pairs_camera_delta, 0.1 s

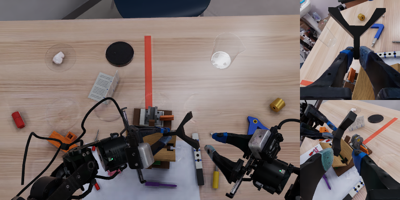R 127 87 637, -81 -42 41, 58 -66 48, 27. L 40 73 671, 91 -29 31, 25 96 15, 8. Camera 814, 0 -33 -94

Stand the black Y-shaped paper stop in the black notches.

R: position x=-2 y=+7 z=-10 rotation rx=-7.1 ry=-3.2 rz=+5.5 grip=+1 | L: position x=-2 y=-3 z=-7 rotation rx=+4.6 ry=+6.6 rz=+4.0 grip=-8
